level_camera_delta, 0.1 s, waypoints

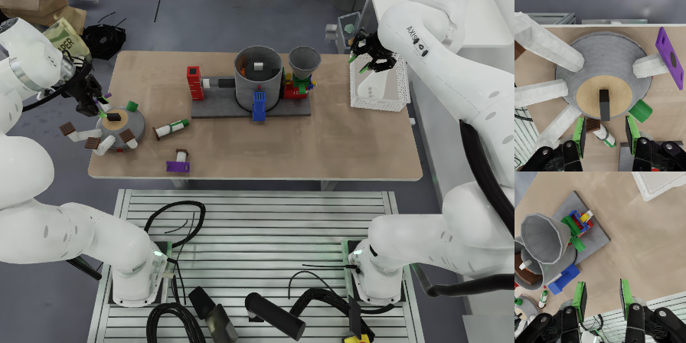R 317 708 692, -29 93 23, 78 37 -51, 38. L -502 870 638, 25 97 1, -4 0 100, 46. Camera 1009, 2 91 43, 100 -2 0

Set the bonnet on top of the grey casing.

R500501500499500501499 L500505500501500500499
